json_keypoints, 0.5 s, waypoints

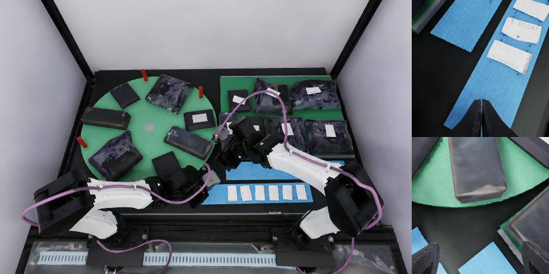R 267 -48 116, 34 48 -81, 82 -58 0, 68. L 156 6 61, 33 -61 -72, -88 -47 0, 0. Camera -166 -7 965, 51 2 -86, 2 -100 -2
{"right": {"points": [226.5, -105.3, 212.6, 231.4, -22.3, 115.5, 303.3, -73.2, 115.7]}, "left": {"points": [116.8, 79.7, 147.2, 147.5, 1.4, 61.0, 165.1, 10.8, 61.0]}}

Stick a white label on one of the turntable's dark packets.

{"right": {"points": [179.4, -135.5, 216.2, 158.0, -52.4, 121.7, 241.5, -76.5, 121.6]}, "left": {"points": [116.7, 79.8, 147.1, 147.4, 1.5, 60.8, 165.1, 10.9, 60.9]}}
